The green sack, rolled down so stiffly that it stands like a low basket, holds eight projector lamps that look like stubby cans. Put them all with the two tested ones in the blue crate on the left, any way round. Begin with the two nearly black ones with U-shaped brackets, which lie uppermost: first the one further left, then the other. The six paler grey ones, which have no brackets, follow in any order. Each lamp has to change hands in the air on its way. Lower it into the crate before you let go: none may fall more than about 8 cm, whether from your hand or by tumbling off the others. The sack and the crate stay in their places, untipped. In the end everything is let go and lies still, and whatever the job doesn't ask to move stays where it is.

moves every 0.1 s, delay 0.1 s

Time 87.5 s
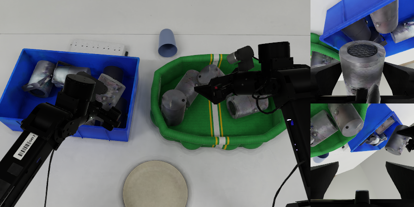C559 R532657358428561532435454440088 L456671352514575565413478544076

R515522513503497480500 L460497512507483507490
R515521512503497480500 L460497511506482507490
R515520513502497481500 L460497510505481507490
R514519512501497481500 L460498510504481507490
R514519511501498482500 L459501510502480508490
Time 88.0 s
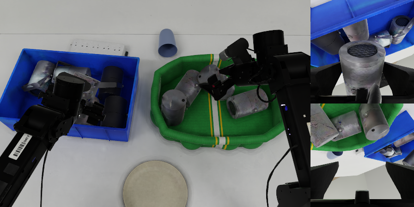C559 R538662366445575536428479434088 L439673355488572568408466519076

R513518510501498482500 L459503509500480508490
R512517510501498483500 L460502508499479508490
R512517509500498484500 L459501507498480508490
R512516508499498484500 L459502506497481509490
R511515507499498485500 L458504504496486507490
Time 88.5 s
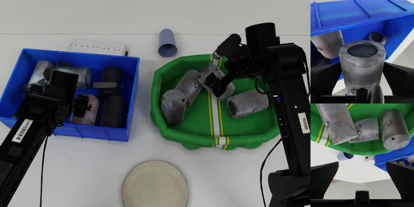C559 R543665373462583541427500431088 L423677358462573556410456496076

R510516505499498485500 L459505504495491505490
R509515504499498486500 L460506504494496504490
R509514504499498486500 L463509505492499503490
R508513503498498487500 L466513505488500502490
R508514502498498488500 L467515504486501502490
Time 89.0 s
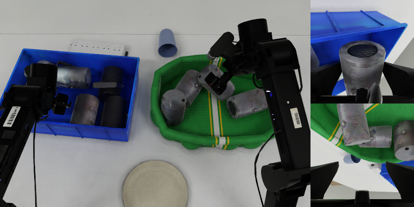C559 R546666377475586544432517429088 L405683359455578542412452495076

R507514501497498488500 L471519502483501503490
R507513501498499489500 L473522500481501503490
R506514500497499490500 L480524500485501502490
R506512500497499491500 L486523499490501502490
R505511500497499493500 L491518500495501502490
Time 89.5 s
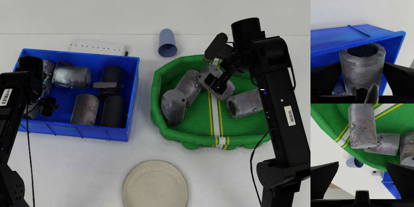C559 R548667379485587547436527428088 L395694360454586523413452507076

R505512498496500494500 L494510501
R504512497496500495500 L494508502
R504512497496500495500 L495508502
R504512497496500496500 L496508501
R504511498496500496500 L496507501
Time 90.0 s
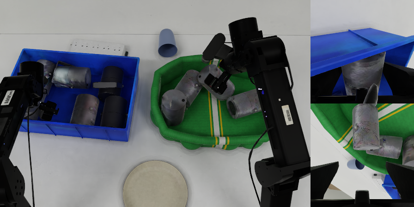C559 R548668379488588547438530428088 L394700360454586521413451509076

R503510498496500496500 L496506502
R503510497496500496500 L496506502
R503512496496500496500 L496506501
R504512497496500496500 L496504501
R503507498497500497500 L497501501
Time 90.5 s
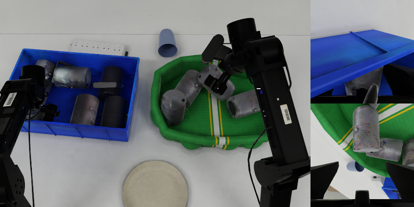C559 R549670379491589545439531427088 L393704360454586521413451509076

R501504499 L498499501
R501504499 L498499500
R500502500 L498499500
L498498500
L498497500
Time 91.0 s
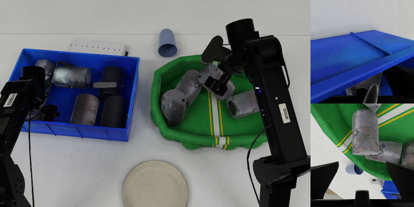C559 R549671379492590544439531427088 L393704360454586521413451509076

L498498500
L498498501
L498498501
hold
hold
